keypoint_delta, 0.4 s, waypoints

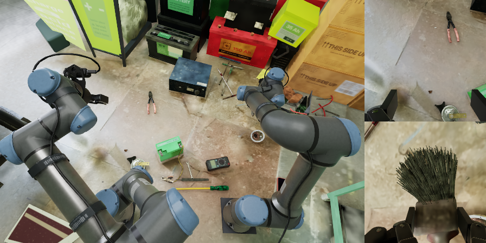R 472 981 726, -3 99 10, 89 7 -46, 53. L -350 662 493, 1 89 45, 100 -2 1, 88. Camera 1166, 2 85 52, 100 -3 0

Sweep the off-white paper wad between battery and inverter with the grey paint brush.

R666527456514502456425495472
